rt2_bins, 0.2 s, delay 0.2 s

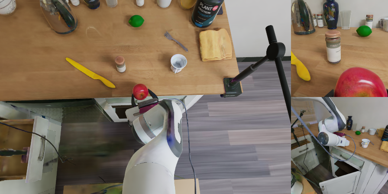R 521 -38 606, 83 25 -50, 28 -96 -2, 74. Camera 241 -32 1456, 30 -3 -95, -4 -100 2

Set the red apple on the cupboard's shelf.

0 113 133 113 126 132 130 148
